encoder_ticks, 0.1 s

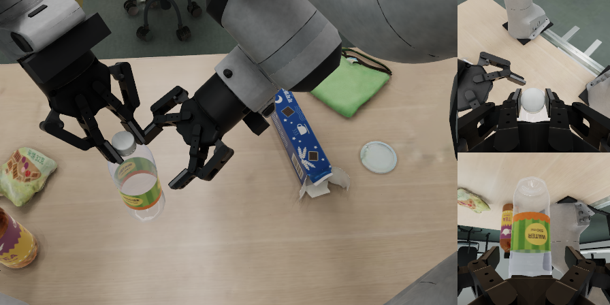R joints 34 -3 -11 -149 65 109 -9, 260 75 202, -48 73 -48, -83 -55 0, 85. L joints -20 -35 15 -154 -24 97 85, 242 110 292, -41 -46 -78, -75 66 0, 30. Camera -58 -26 805, 48 -1 -88, -1 -100 0
2440,2012,1924,353,2786,3289,1945,85,1818,1649,2214,300,1778,3149,3011,30

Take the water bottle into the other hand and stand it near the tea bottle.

2410,2006,1902,396,2658,3272,1908,85,1853,1612,2255,278,1861,3097,3077,0
